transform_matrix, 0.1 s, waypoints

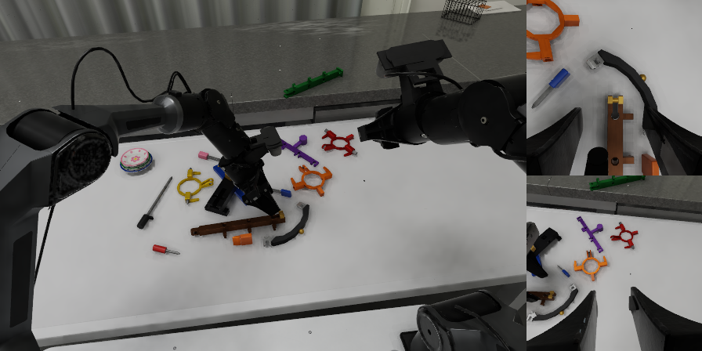R 247 -246 248, 70 10 -70, 17 -99 2, 27. L 302 -68 56, -17 -52 -84, -97 -8 24, 57. Camera -172 -31 582, 72 -4 -70, -9 -99 -4
right matrix: 0.690 0.170 0.704 0.247 0.136 -0.985 0.104 -0.246 0.711 0.023 -0.703 0.248; gripper: 0.027
left matrix: 0.190 -0.967 -0.171 0.302 -0.851 -0.076 -0.520 -0.068 0.490 0.244 -0.837 0.056; gripper: 0.057

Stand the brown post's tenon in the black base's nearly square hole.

right matrix: 0.701 0.170 0.693 0.248 0.136 -0.985 0.104 -0.246 0.700 0.022 -0.713 0.244
left matrix: 0.187 -0.964 -0.186 0.300 -0.854 -0.066 -0.516 -0.067 0.485 0.256 -0.836 0.056
